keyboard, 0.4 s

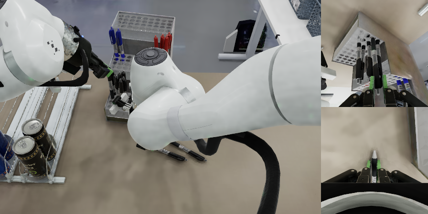R -11 704 449, -1 100 0, 40 0 91, 10. L -140 544 596, 46 81 36, -58 -4 81, 16. Camera 719, 2 76 65, 100 -2 0

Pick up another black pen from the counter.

R> f1 s1 x10 L> x12
